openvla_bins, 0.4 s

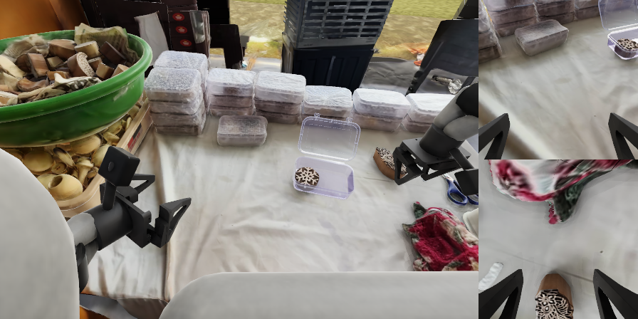R 386 40 525, 2 70 71, -98 14 -11, 63. L -130 57 425, 53 -30 80, 82 41 -39, 89. Base. Camera 455, -1 -70 -71

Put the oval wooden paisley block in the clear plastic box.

128 108 145 131 133 134 177 128 128 128 128 128 128 253 128 128 128
